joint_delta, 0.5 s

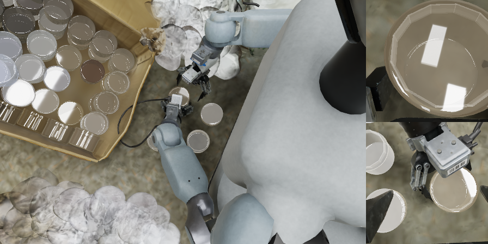R joints -84 59 19 113 -28 -25 -64, 259 -126 150, 13 48 -87, 97 -26 1, 101. L joints 62 -78 12 -71 16 12 33, 299 -130 17, 18 -68 -71, -97 -26 1, 91. Camera 135 190 1085, 10 -21 -97, -91 -41 0

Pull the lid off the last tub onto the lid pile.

R497512509500486506488501 L464565537425481513585488
